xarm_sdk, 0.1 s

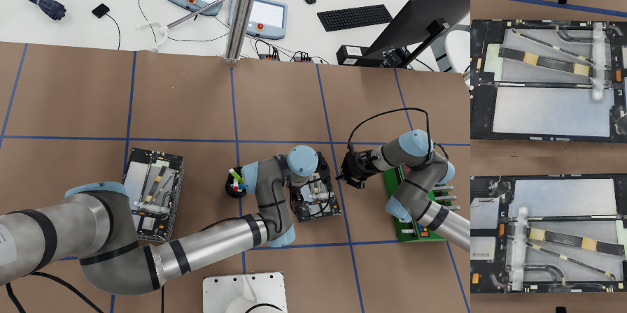R 425 -367 63, -3 25 -97, 99 14 0, 0. L 396 -176 58, 3 -25 -97, -99 -14 1, 88. Camera 149 195 980, 36 -18 -92, -7 -98 17
right.set_servo_cartesian([424.8, -367.2, 63.3, 179.8, -14.8, 98.1])
right.set_gripper_position(0)
left.set_servo_cartesian([395.8, -175.7, 58.1, 179.6, -14.6, -82.0])
left.set_gripper_position(850)

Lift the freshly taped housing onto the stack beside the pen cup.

right.set_servo_cartesian([423.8, -366.1, 49.8, 179.9, -14.7, 98.1])
left.set_servo_cartesian([396.0, -177.0, 34.9, 179.6, -14.7, -82.0])
